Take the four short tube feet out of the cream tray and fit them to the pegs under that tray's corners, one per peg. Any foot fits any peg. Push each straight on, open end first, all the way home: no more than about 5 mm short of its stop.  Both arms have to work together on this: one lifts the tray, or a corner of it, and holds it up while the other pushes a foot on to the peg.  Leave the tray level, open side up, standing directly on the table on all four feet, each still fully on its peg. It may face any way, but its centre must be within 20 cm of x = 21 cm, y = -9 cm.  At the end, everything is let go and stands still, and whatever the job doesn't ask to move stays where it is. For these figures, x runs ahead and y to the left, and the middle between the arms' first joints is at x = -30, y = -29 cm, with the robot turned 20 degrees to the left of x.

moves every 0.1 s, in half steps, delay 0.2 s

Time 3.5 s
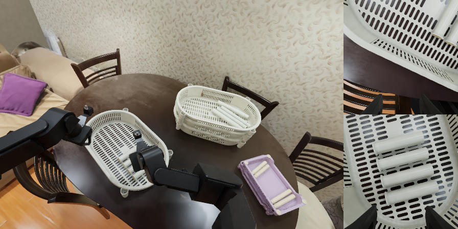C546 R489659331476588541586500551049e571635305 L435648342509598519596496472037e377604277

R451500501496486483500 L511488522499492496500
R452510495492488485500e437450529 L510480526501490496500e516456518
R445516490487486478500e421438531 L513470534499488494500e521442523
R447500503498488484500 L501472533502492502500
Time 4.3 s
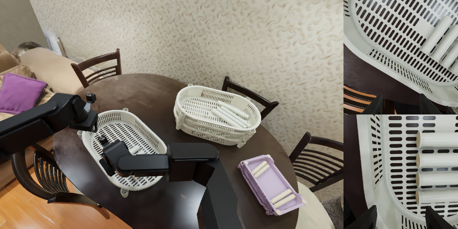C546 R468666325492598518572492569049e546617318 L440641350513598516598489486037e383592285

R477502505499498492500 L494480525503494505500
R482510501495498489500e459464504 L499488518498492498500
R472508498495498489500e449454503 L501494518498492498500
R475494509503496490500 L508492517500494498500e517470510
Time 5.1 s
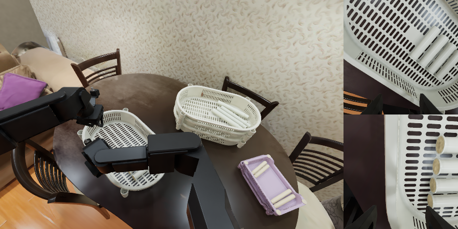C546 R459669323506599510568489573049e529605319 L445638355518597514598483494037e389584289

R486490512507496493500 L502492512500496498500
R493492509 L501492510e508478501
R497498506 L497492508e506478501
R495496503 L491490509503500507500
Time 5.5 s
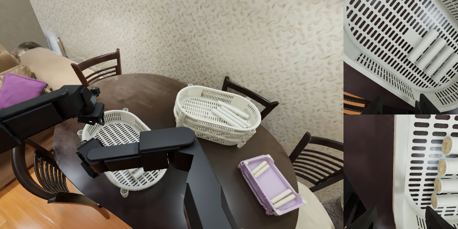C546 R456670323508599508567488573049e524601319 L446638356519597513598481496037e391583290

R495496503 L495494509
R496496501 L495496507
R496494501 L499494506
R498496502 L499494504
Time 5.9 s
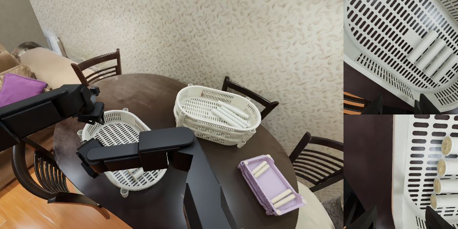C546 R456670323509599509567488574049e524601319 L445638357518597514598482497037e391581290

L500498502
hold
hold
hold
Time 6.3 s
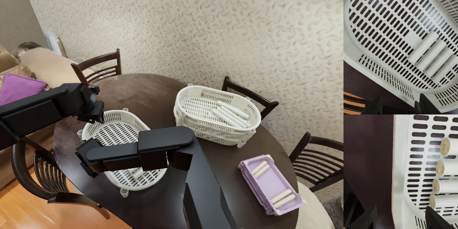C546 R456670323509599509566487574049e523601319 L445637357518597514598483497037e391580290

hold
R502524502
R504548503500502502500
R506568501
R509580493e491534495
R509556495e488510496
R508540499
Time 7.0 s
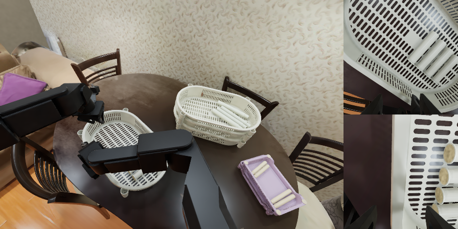C546 R456679324507599509567489573049e522604318 L445637357518597514598483497037e392580290

R500534502
R504542499
R505536491
R503532490
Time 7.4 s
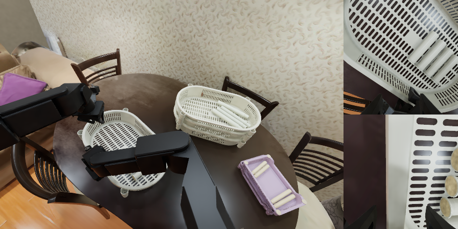C546 R456684325508599510567487573049e521606318 L445637357518597514598483497037e392580290

R501528494
R503532494
R505532491
R503528492e494512497
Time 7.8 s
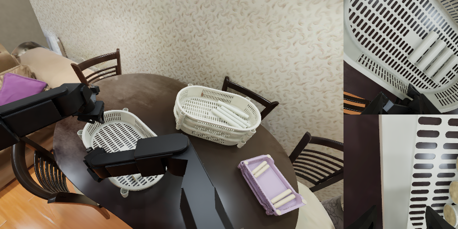C546 R457688325508599510567487573049e521608317 L445637357518597514598483497037e392580290

R503526492e494510497
R503526492
R501520494
R503518490
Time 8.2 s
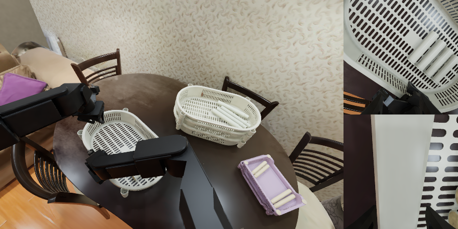C546 R457691326508599510567487573049e520609317 L445637357518597514598483497037e392580290

R502516486
R502514488
R502514488
R502514488
R501512490
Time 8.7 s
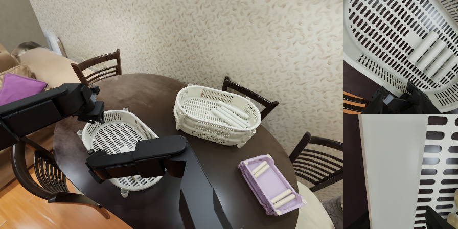C546 R457691326508599510567487573049e520610317 L445637357518597514598483497037e392580290

R501506496
hold
hold
hold
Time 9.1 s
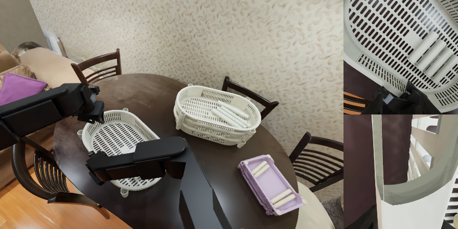C546 R457693324509599509567488573049e520611317 L445637357518597514598483497037e392580290

R500500500500500500460
R500500500502500500460
R500500500502500500465
R500500498500500500485
R501500496498500500488
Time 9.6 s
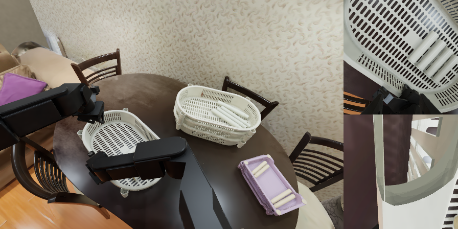C546 R457693325508599510567487573014e520611317 L445637357518597514598483497037e392580290

R500500498498500500488
R500500500500500502488
R507464497500494502490 L518482499
R515428496500490500490 L535462499
R523404497500484500490 L555454500
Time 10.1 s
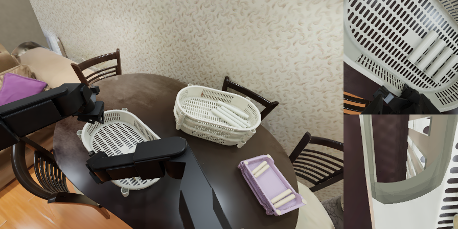C546 R457693324508599510567487573012e521609317 L445636357517598514598483498037e393579291

R526398518506486503490 L563462499
R525418524505492505490 L551478495
R528422518505488505490 L551482495e531472512
R533420513504482503490 L555480496e535470513
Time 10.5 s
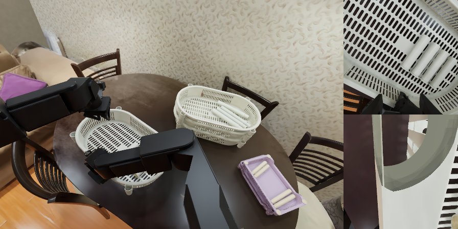C546 R461681321509599509558488581012e525601319 L453631357517598514599484498037e397575293

R530422516506486503490e540416506 L544482500502502502500
R533420521507484505490e544412502 L549494497
R546420521508476501490 L547498499
R546434519506482501490 L544500500
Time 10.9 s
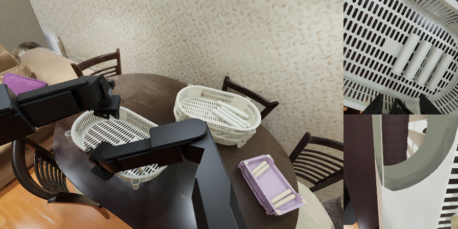C546 R466668320506599508545490589012e533590321 L463627357518598513598483497037e404572295

R548434519506482501490 L547500499
R549430513506474503490e560420488 L543504498e529496512
R542436518508482503490e548422487 L533506499e523498509
R546440521510486501490 L524506499
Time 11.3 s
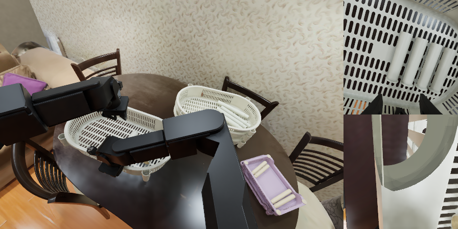C546 R473659319504600508526491596012e542580320 L471628356519597513598481498037e409571298

R540452514506482503490 L518506503
R542450514506484501490 L518510503
R529458520508494501490e529450484 L516510500
R522462519508494503490e523450483 L512510498
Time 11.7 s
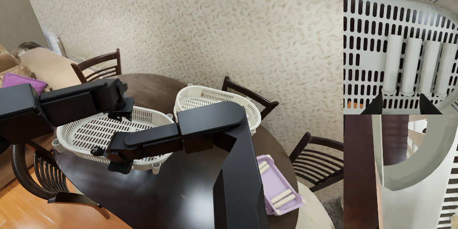C546 R480653319503600509514491599012e549571319 L474628356519597513598482497037e411571299

R524464516506492501490 L508510499
R524466516506494503490 L510512497
R522468517508496503490 L510514497
R520468519508496503490 L510516497
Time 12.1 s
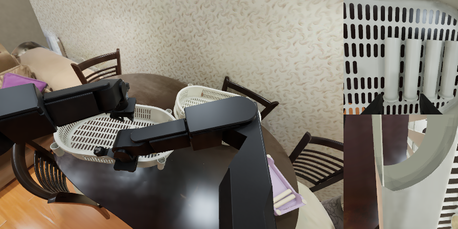C546 R483650319502600509506491599012e552566317 L476628356518597514598482497037e413571299

R518468517508496503490 L508516497
R518468519508498503490 L508516497
R518468519508496503490 L508514497
R512472518508500503490 L508514497
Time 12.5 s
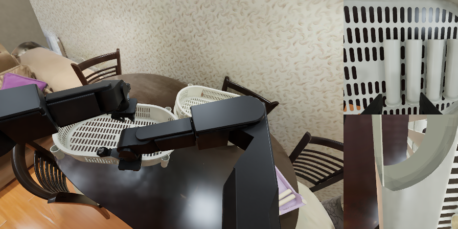C546 R486647319501600510500490600012e556564316 L477629356518597514598482497037e413572300

R508476517508504503490e510476489 L506512499
R506478517506504503490e505476491 L504512499
R506478517506504501490 L504512499
R502480516506504501490 L505512497
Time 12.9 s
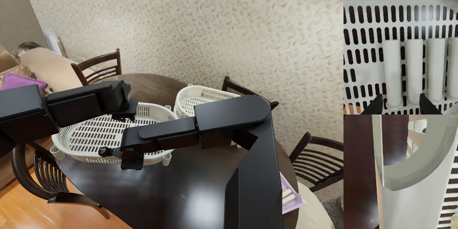C546 R488646319501599510498490599012e557563315 L477629356518597514598482497037e414572300

R502480514506502503490 L505508497
R501484510 L504502499
R503490507
R503494507
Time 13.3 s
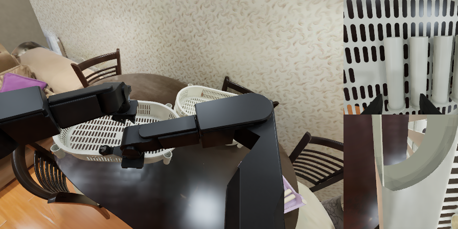C546 R488645321500599512498488599012e557561315 L477631356518597513598482497037e414573300

R501496504
R500496502
hold
hold
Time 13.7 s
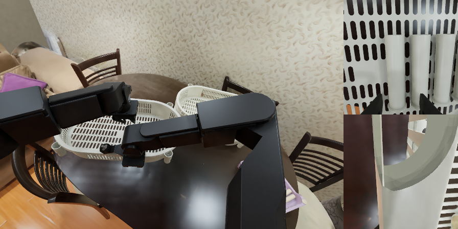C546 R488644321500599513499487599012e558560314 L478631356518597513598482497037e414574301

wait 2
L499526504498500498500
L501550508496498497500
L497546506
L499538506
L499532510500498498500
L499538508
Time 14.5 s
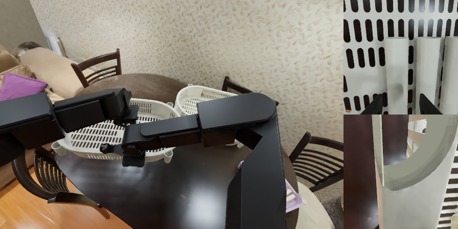C546 R488644321500599513499487599012e558560314 L478638357520597512598480498037e414579302

L496530501
L499516504
L501512506
L501518504
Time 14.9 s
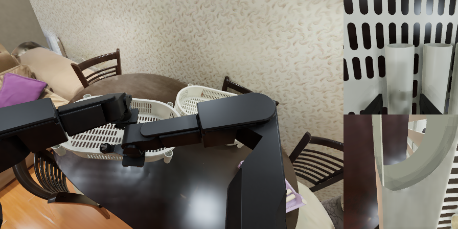C546 R488644321500599513499487599012e558560314 L478644358521597512598479499037e415583302

L500522502
L499518504
L499516504
L499518504
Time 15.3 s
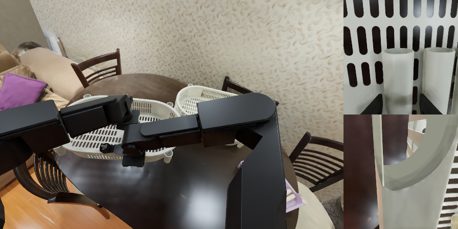C546 R488644321500599513499487599012e558560314 L479647358521597512598479499037e416584303

L500516502
L498510502
L496504501
L496502501
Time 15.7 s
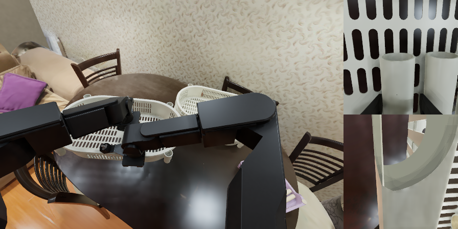C546 R488644321500599513499487599012e558560314 L480649359521597512598479499037e416586303

L495502503
L496502501
L496502501
hold
hold
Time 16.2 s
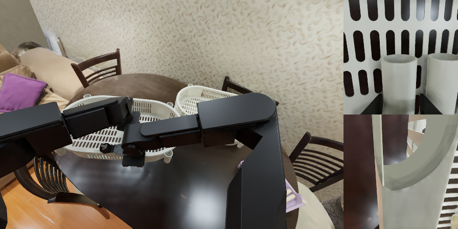C546 R488644321500599513499487599012e558560314 L479649359521597512598479499037e416586303

L498500500500500500463
L498500500500500500463
L500498500500500500474
L500498500500500500474
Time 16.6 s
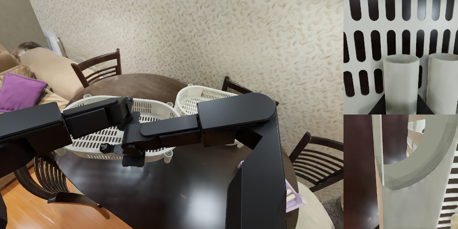C546 R488644321500599513499487599012e558560314 L479649359521597512598479499026e416586303

L500498500500500500474
R502496502 L489472505506504499490
R503492507 L480444511511508495490
R505490509500502500490 L468420514515508494490
R503494507 L476438511513504496490
R503494508 L481442505513508494490
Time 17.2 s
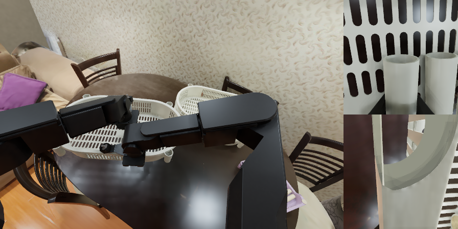C546 R488643321500599512498488599012e559560314 L477645360522596514598478496026e414584302

R503492510502504500490 L479440503517514492490
R504490513 L465424507521514493490
R503492510 L469438508515506494490
R503492508 L473444502515508494490
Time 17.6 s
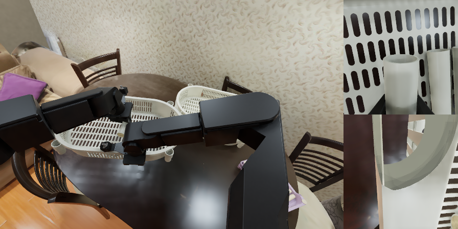C546 R489642322499599513499487599012e559559314 L472636362526594522596476487026e407580299

R503492510 L476444499517516492490
R504488515 L457428502521514491490
R504492513 L461442507515506494490
R504492513500506500490 L466446497515508494490
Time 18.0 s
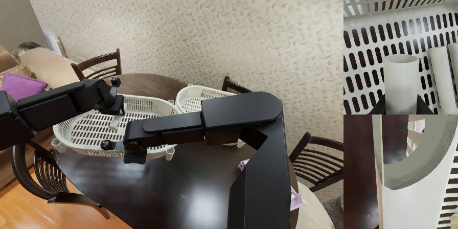C546 R489640323499599513499487599012e560558313 L466626364532590529594474478026e399577294

R505492511 L471444492519516493490e452506467
R504488515 L449432493522514489490e438506455
R502490514 L458454496514504490490
R504490515e501486494 L461468490511506493490
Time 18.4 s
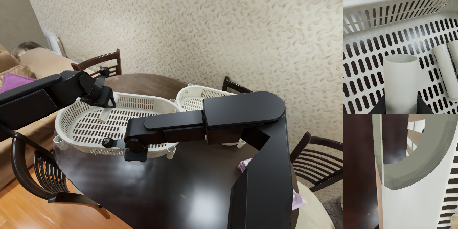C546 R490639324500599512500488599012e561557313 L458616365538585537591474467026e390576288

R504488513502504500490e501484492 L470458484517518494490
R510488518 L444448484521514491490
R510498512 L449464493513504494490
R512500514 L454470485513506494490
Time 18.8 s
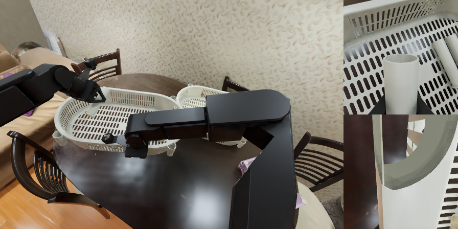C546 R490635326499599514501486599012e562555311 L447608364546578543586473456026e381576280

R512494514500504498490 L463468477517516492490
R513490520500508500490 L433464472520512491490
R510494516500506500490 L442482484511502493490
R510492518 L454494479511506493490
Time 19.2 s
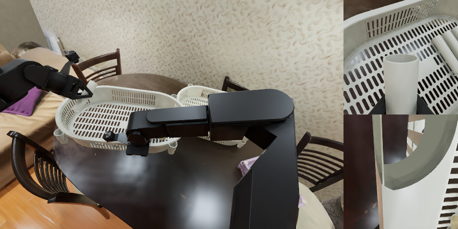C546 R491634326499599514502486599012e563555311 L440602361552572547581475448026e374577273

R510486516500504498490 L462494468517516492490
R511480522502506500490 L429496462518512490490
R507486519 L439498473511502495490
R506486517e499484492 L459510476511504493490
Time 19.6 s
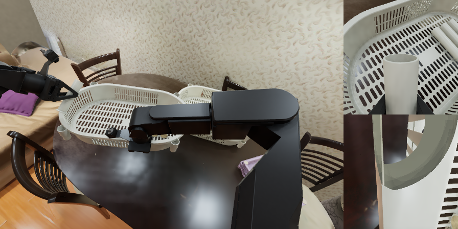C546 R493632329500599514504486599012e564553310 L428600355560563549575478437026e367581264

R506482517500504500490e499482492 L473522464517516492490
R512478526502506498490 L444540454515512492490
R514484526500506498490 L443550458515508492490
R515484522500506498490 L471556466518510490490
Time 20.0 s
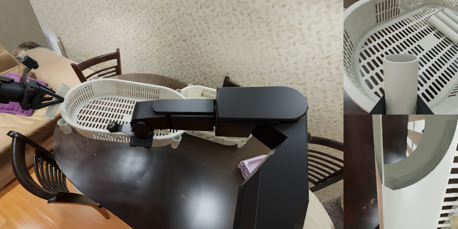C546 R493628331498599515505486599012e565550308 L420605349567555551569482430026e362586255

R513480524502508500490 L486564468516514490490e488546470
R511480524502506500490 L495572475515512492490e492548483
R511482522 L497566490518508490490
R509482521502506500490 L507566491516510490490
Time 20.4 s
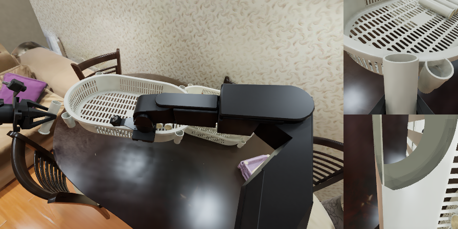C546 R495624334499599515507485599012e567549307 L418617343575543550560489421026e358593248

R506486517e497484492 L504538499507506493490
R506488515e497484492 L517530508507506493490
R510490516 L528520516513508492490
R510496514498506498490 L533530513509508493490
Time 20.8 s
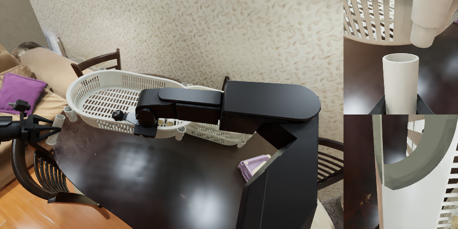C546 R496621336498599516508484598012e567547306 L419627342579536549555495416026e359600248

R510498514 L525530512507506495490
R508498513 L515512510507504495490
R508498511 L510502512505502497490
R509500509 L512496512505502497490
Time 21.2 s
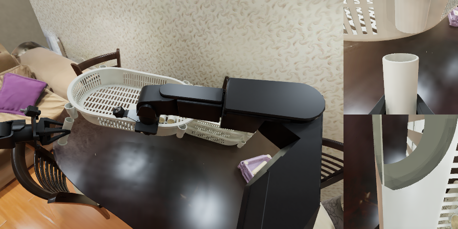C546 R497619337499599515509485598012e567546305 L425632344583530547550498413026e361604252

R508500511 L514494512505502497490
R508500511 L514494512
R508500511 L512494512505502497490
R508500511 L510494512505502497490
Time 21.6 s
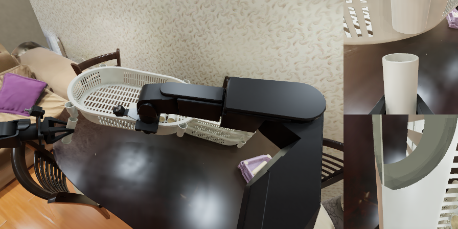C546 R497619338499599515509485598012e567546305 L427632345584529546548499412026e362605255

R509500509 L508494511
R509500509 L505496507
R507502507 L501494504
R507502507 L500494502
